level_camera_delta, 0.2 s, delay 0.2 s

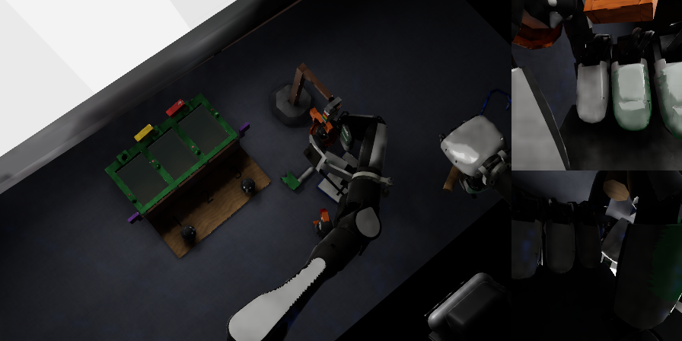R 385 1128 265, -22 97 -12, 38 -3 -93, 19, tips 30 95 69, 32 49 73, 19 75 5, 35 73 -7, 50 72 -24. L 133 1161 347, -49 77 41, 65 0 76, 28, tips 39 -105 66, 38 -51 69, 19 -76 8, 34 -74 -5, 46 -74 -24. Camera 1218, 0 97 22, 100 0 0

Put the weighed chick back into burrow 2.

R500500500500500500481t501500500i500500500 L489477476501501501472t500499500i500500500
